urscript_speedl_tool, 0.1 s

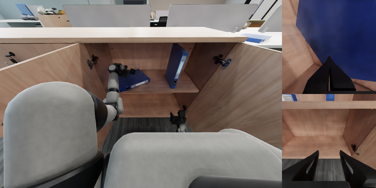R 292 610 359, 0 25 97, 100 0 0, 61. L -148 417 656, 9 85 52, -15 53 -84, 0. Base. Camera 976, 0 72 70, 100 0 0

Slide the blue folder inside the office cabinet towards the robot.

speedl(in_tool([0.000, 0.000, 0.000, 0.00, 0.00, 0.00]), a=5) # right
rq_move(79) # right
speedl(in_tool([0.000, 0.000, 0.000, 0.00, 0.00, 0.00]), a=5) # left
rq_move(255) # left
set_base([0.044, -0.002, 0.00])
